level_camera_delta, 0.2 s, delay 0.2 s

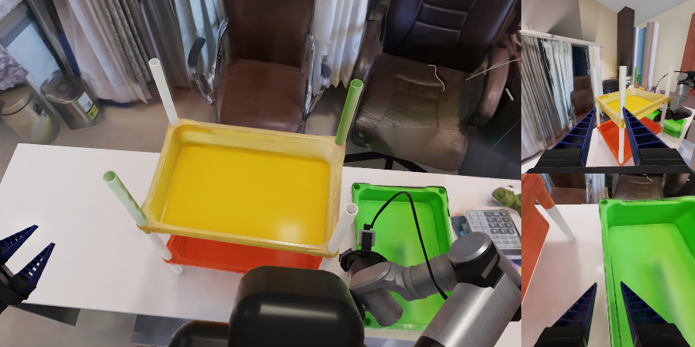R 280 1128 360, 10 73 68, 99 -3 -12, 45. L -407 665 238, 64 -17 75, 76 0 -65, 51. Camera 1204, -1 87 49, 100 1 0

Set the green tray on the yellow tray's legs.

R501520499500500500455 L500500500500500500501
